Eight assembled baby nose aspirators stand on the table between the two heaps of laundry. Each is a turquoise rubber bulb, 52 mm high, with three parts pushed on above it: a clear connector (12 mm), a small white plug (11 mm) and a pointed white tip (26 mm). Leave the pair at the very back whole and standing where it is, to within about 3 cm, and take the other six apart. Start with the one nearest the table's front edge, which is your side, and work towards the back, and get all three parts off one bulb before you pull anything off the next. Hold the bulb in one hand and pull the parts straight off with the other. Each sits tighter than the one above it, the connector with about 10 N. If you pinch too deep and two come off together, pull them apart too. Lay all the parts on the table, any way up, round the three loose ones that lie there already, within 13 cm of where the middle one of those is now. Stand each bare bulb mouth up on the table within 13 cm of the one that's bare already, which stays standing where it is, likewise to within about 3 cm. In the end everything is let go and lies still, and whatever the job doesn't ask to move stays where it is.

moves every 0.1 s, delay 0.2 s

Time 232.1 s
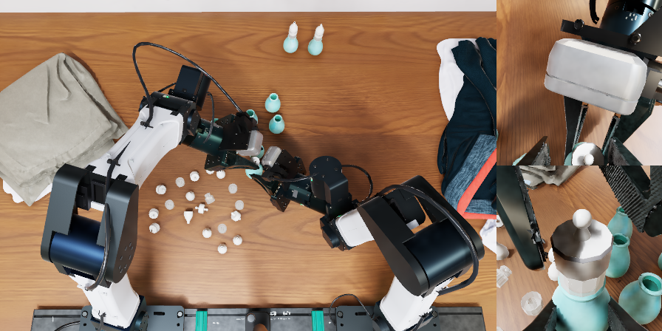C570 R502708323420537547552502586027 L506695323581557486482502402038

hold
hold
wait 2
L500500500500500500471
L500500500500500500471
L500500500500500500487
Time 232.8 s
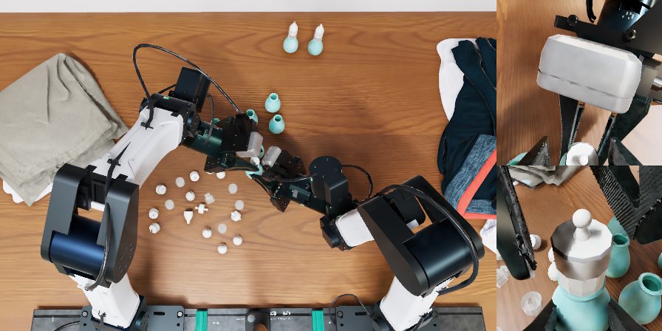C570 R502708323420537547552502586027 L506695322581557486482502402023

L500500500500500500492
L499494500500500500492
L498489500500500501492
L498482501
L497476503
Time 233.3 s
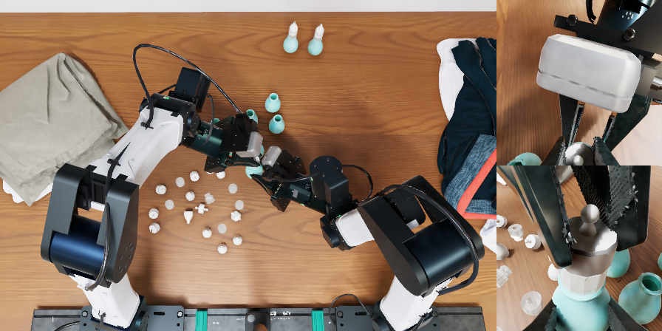C570 R502709323420537547551502586027 L506695322581557485482501402019

R502500502 L498471505503500499490
R503501504500503499490 L498466506505500497490
R504503504500504498490 L498463506505501496490
R505504503499504498490 L497460506505500495490
R506504503499504498490 L491465505507500497490
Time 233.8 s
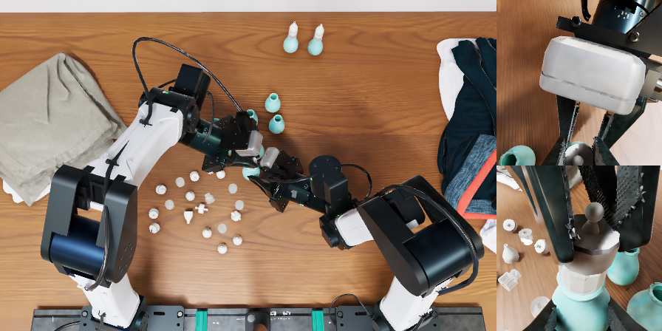C570 R500707322417535544548502588027 L505692321578560483481496402019

R502501500 L485475505508500501490
R500500497 L477489496508500507490
R498500495 L472500489510501512490
R498500495 L475503487509501512490
R498500495 L473513482507501514490
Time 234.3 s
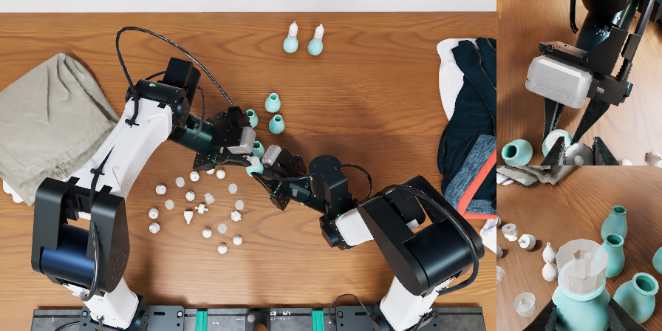C570 R502709324421538549553500585027 L500686318577562484482498402019

R498500495 L472520479506500516490
R499500496 L470522477506500518490
R499500496 L470523478507500519490
R499500498 L470524478507500519490
L471525478506500519490
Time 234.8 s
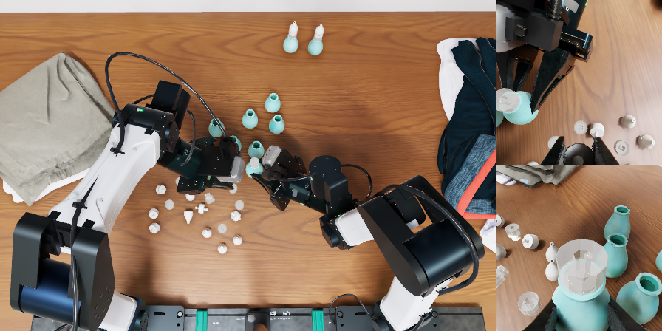C570 R502709323420538547552501586027 L491693307565575486481498402019

L471526478506500519490
L473527477506500519490
L474527477505500519490
L474528478505500520490
L474529479505499520490
